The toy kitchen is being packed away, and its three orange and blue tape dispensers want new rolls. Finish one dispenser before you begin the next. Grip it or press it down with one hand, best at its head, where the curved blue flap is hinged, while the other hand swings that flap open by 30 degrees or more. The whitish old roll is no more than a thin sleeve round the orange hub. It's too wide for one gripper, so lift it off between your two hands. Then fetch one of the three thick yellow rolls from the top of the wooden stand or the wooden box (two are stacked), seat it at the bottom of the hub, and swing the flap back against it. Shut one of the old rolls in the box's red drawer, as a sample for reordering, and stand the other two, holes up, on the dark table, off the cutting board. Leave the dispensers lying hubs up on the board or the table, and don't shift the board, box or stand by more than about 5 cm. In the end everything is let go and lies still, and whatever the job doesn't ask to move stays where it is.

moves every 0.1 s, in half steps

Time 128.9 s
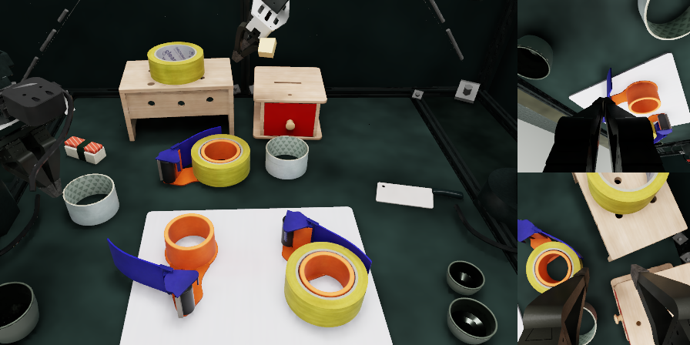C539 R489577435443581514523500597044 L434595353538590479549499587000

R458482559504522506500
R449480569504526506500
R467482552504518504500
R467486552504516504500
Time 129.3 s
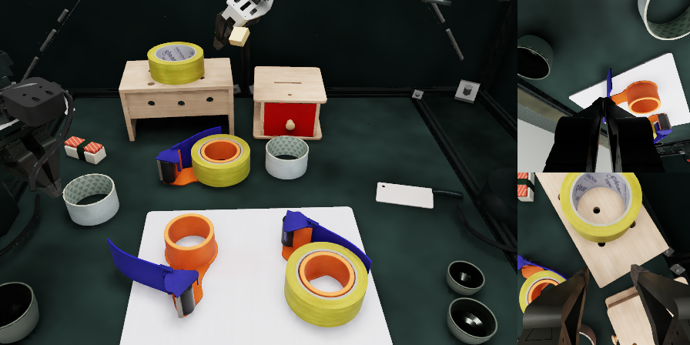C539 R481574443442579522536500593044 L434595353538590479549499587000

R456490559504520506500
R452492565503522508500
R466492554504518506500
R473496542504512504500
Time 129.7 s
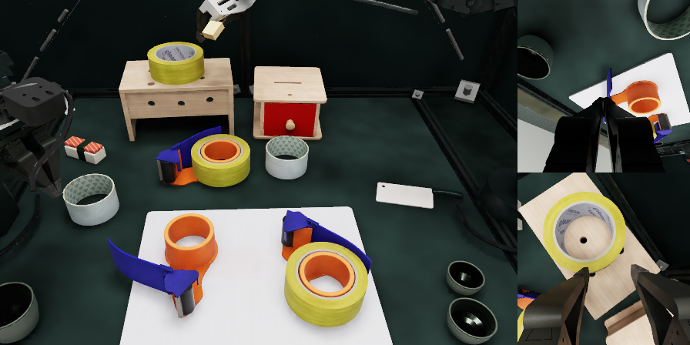C539 R473575451443577528545501589044 L434595353538590479549499587000

R475500539504510504500
R476502535504508504500
R482502531502508502500
R486498527502506502500
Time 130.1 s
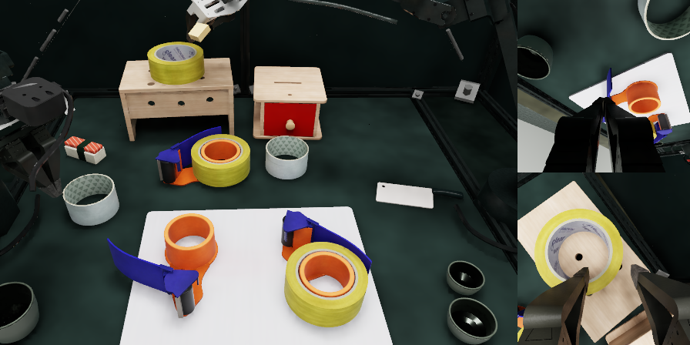C539 R468577455443576531549501587044 L434595353538590479549499587000

R490496525502506502500
R492494524504504504500
R494494524504504504500
R494492524504506504500
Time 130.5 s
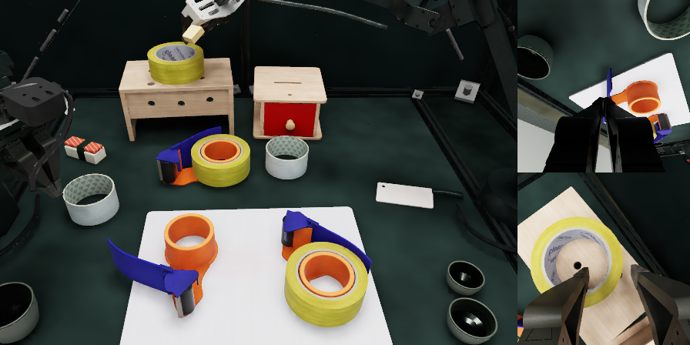C539 R466578457443576532550501587044 L434595353538590479549499587000

R495492522502506504500
R499490518
R503488514
R505486514
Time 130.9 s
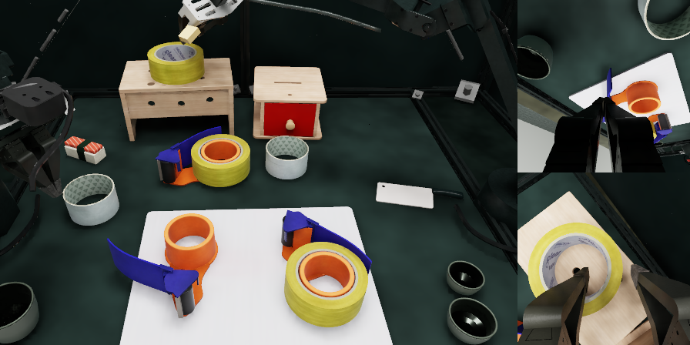C539 R465579458443575532551502586044 L434595353538590479549499587000

R505488514
R505488512
R505486510
R505486510
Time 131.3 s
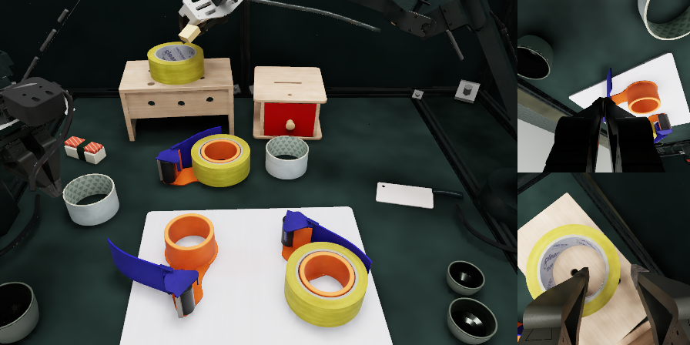C539 R465579459443575533551502586044 L434595353538590479549499587000

R504490506
R502492502
R502492500
R502492500
R500492498
R502492500
R502492500
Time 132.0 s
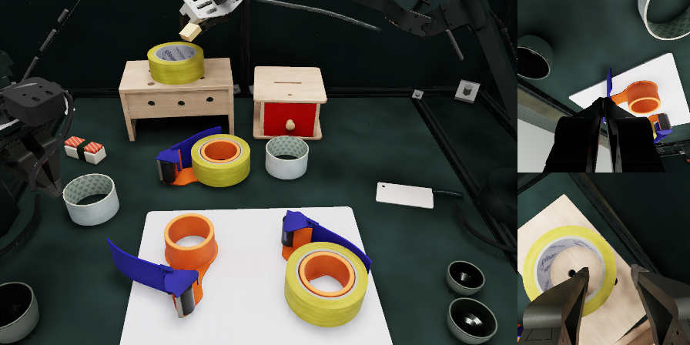C539 R465578460443575533552502585044 L434595353538590479549499587000

R502494500
hold
hold
hold
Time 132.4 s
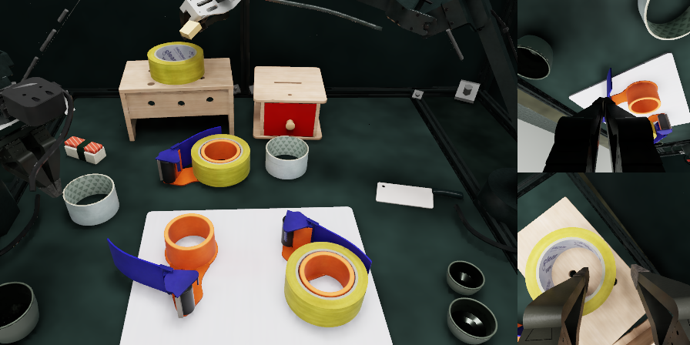C539 R465577459442574534552502585044 L434595353538590479549499587000

R500504500
hold
R500504500
R500504500
hold
R500504500
hold
R492528507
R481552517
R479560515
R485560509
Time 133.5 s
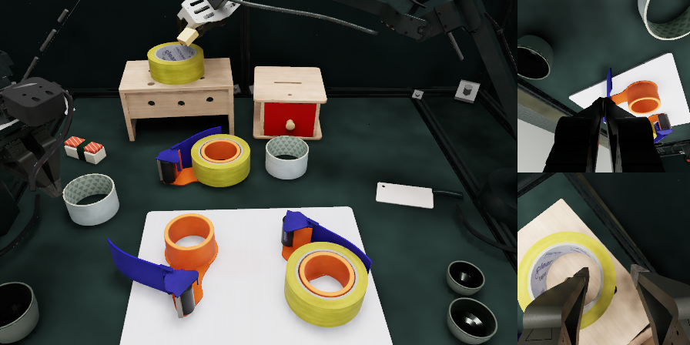C539 R463581462441573534552502585044 L434595353538590479549499587000

R492540503
R496532502
R496530500
R496530498
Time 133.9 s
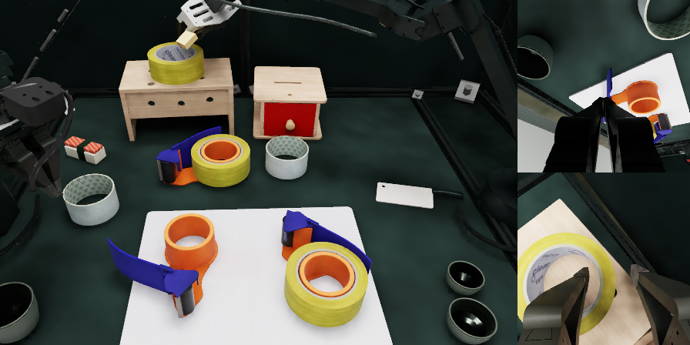C539 R463582462441573534552502585044 L434595353538590479549499587000

R496528498
R498526500
R498520500498500496460
R500512500500500498460
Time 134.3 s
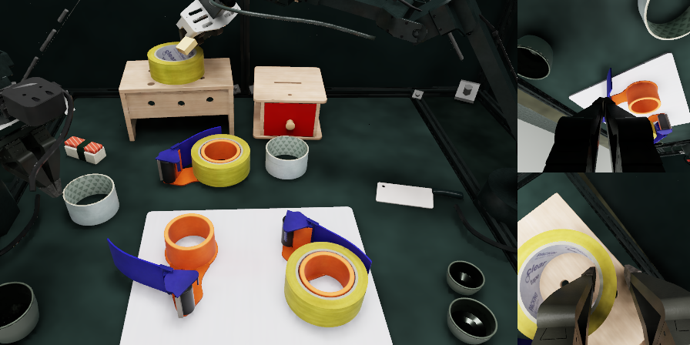C539 R463585462442574534552502585024 L434595353538590479549499587000

R500506500500500498470
R500500500500500500484
R500500498500500500484
R500500500500500500484
R508476497
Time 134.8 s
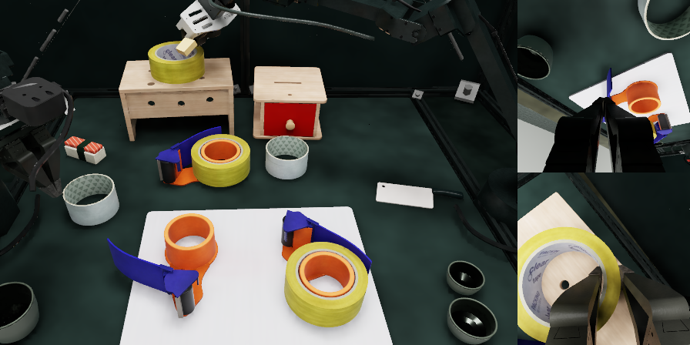C539 R463585462443574534552501585017 L434595353538590479549499587000

R516450493
R528444468498494498490
R534436444498488502490
R534432434500486504490
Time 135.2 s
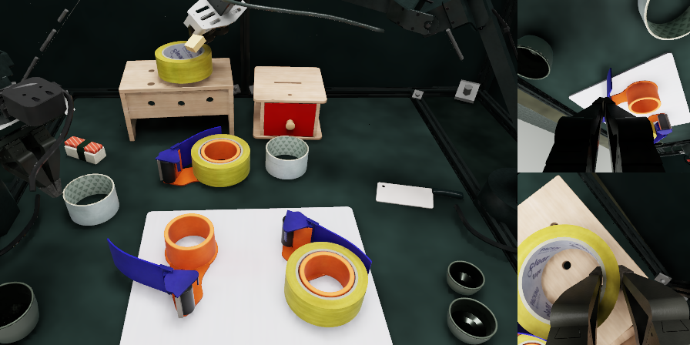C539 R467584459445578531551502586017 L434595353538590479549499587000

R523444417500480506490
R512462405498474504490
R506472400496472504490
R504476400494472504490
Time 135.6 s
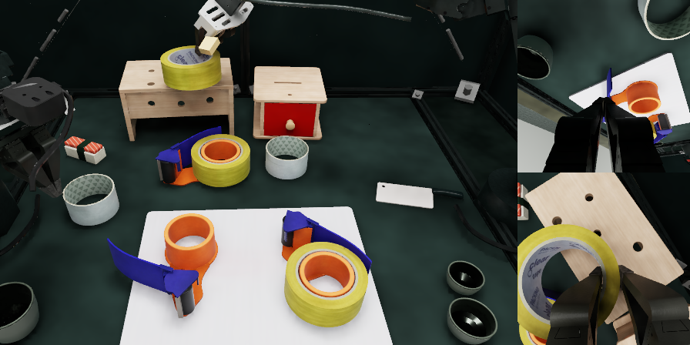C539 R471581445443580521539504592017 L434595353538590479549499587000

R504478402494474506490
R504484404494474504490
R502486404494472506490
R502488402492472505490
